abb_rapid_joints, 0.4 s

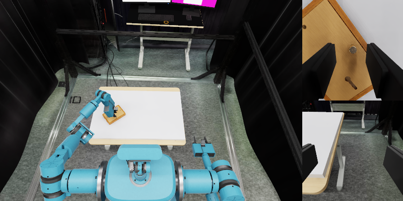R joints 69 -89 76 116 -30 -30 -152, 379 -422 132, 93 0 -37, 0 -100 -1, 72. L joints -138 -88 135 -54 -45 83 56, 623 247 72, 0 -25 -97, -100 -2 0, 32. Camera -182 -21 1433, 57 -2 -82, 0 -100 3
T_ROB_R: MoveAbsJ [68.7,-89.0,75.5,116.3,-29.7,-30.2,-152.3], vmax, fine, tool0;
T_ROB_R: g_MoveTo 72.0;
T_ROB_L: MoveAbsJ [-137.9,-87.8,135.0,-54.5,-45.0,83.3,56.2], vmax, fine, tool0;
T_ROB_L: g_MoveTo 32.4;

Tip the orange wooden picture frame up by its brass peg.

T_ROB_R: MoveAbsJ [68.8,-88.8,75.4,116.7,-29.6,-30.6,-152.3], vmax, fine, tool0;
T_ROB_L: MoveAbsJ [-137.4,-87.8,134.9,-54.0,-45.0,82.3,57.2], vmax, fine, tool0;
T_ROB_L: g_MoveTo 32.5;
